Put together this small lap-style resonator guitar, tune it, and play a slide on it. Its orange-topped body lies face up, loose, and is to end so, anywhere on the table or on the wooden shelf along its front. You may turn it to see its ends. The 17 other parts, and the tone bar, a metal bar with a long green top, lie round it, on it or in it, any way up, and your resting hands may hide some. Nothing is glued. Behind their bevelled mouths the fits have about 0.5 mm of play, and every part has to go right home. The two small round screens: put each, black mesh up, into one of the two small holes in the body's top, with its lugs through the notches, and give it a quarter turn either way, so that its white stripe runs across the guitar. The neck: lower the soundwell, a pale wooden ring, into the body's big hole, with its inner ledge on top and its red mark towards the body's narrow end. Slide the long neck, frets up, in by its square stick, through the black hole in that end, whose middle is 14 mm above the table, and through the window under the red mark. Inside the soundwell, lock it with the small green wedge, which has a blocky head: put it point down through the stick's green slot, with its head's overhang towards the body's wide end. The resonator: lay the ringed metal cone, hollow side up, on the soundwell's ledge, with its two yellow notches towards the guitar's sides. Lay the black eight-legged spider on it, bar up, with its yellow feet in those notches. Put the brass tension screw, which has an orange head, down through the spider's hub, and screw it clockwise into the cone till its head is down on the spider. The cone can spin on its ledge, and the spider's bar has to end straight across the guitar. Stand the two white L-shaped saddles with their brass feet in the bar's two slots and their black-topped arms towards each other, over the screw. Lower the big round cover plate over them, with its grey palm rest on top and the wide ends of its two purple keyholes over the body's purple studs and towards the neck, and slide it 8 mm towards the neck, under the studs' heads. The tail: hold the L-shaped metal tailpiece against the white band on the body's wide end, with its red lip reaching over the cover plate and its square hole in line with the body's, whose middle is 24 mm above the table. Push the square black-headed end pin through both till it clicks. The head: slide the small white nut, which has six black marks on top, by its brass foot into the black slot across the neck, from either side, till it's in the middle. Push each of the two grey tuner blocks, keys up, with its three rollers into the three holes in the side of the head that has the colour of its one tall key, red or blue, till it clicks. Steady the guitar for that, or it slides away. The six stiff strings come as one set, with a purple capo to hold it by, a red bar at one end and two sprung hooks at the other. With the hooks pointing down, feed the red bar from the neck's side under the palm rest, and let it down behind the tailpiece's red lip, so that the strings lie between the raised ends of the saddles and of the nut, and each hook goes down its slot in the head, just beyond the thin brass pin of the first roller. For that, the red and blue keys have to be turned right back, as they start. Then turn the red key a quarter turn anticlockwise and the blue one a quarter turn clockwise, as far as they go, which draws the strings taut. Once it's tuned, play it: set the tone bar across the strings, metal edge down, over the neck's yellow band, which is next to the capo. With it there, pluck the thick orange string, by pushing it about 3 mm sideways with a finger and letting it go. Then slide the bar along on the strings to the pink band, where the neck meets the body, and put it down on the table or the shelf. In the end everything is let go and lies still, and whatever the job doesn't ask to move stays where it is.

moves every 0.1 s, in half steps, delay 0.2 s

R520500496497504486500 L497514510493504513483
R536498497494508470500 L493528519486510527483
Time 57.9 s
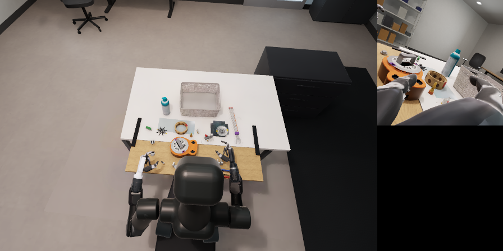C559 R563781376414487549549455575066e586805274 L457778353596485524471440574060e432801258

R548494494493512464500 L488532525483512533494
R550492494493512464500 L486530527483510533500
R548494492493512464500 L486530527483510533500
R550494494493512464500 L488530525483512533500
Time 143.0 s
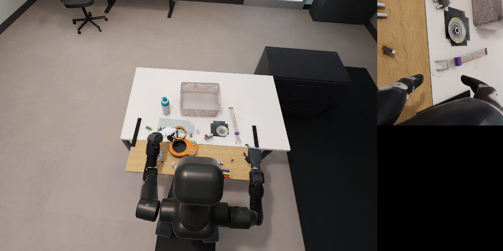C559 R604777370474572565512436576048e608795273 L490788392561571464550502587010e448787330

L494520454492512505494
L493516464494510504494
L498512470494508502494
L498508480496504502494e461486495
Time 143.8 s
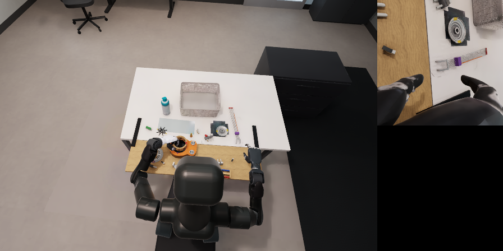C559 R604777370474572565512436576048e608795273 L490793380553571454558509581010e433785325

L502518494e475490494
L494518496
L496510498
L498506498
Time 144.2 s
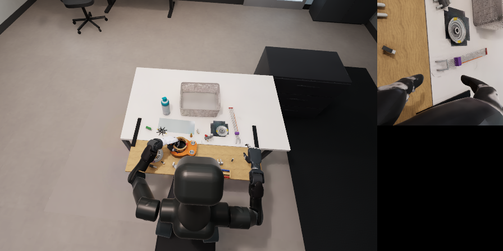C559 R604777370474572565512436576048e608795273 L490796379552571453559510580010e431784325

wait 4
L496502500500500496494
L492504501
L490504501
L496500500e490494499
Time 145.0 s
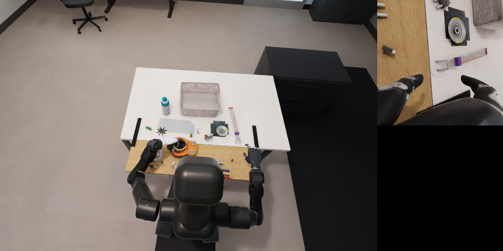C559 R604777370474572565512436576048e608795273 L489796379553570452559509580010e430784324

hold
hold
hold
hold
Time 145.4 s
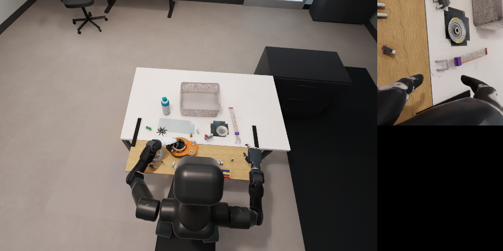C559 R604777370474572565512436576048e608795273 L489797379553570452559509580010e429784323

hold
L502502502500498500494
L504504502
L502506502
L500508500
L500508500
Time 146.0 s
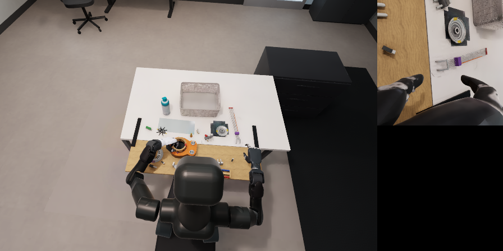C559 R604777370474572565512436576048e608795273 L489797379554570453559509580010e429784323

L500508500e490496499
L500512500e490496497
L498516500
L498514500
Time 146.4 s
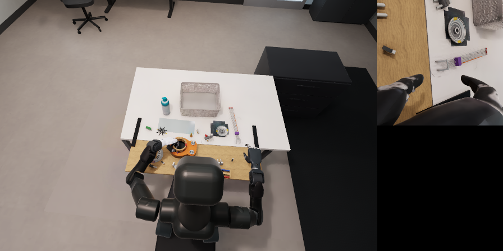C559 R604777370474572565512436576048e608795273 L490798379554570453559508580010e428784323

L498516500
L500500500500500500494
hold
hold
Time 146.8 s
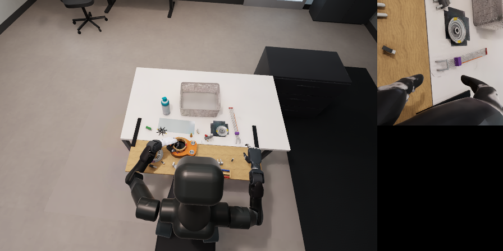C559 R604777370474572565512436576048e608795273 L489798380555570453559507580010e428783323

hold
L500494500
L500486502
L500490500
L500494502
hold
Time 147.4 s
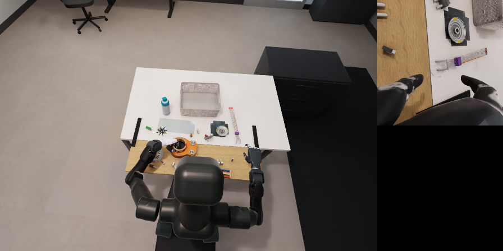C559 R604777370474572565512436576048e608795273 L489798379555569453559509581010e428783323

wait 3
L498498498502500502494
L496498496
L496498496
hold
